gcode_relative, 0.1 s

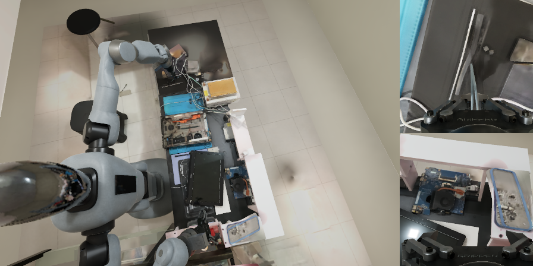R 428 -217 305, 58 9 -81, 16 -99 1, 102. L 316 772 42, 19 8 -98, -39 92 0, 11. Camera 383 -48 1165, 4 29 -96, 99 -16 0

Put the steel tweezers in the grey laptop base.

T2 G91 G1 X-1.7 Y-0.4 Z5.9 A0.0 B0.0 C0.0 S0.0
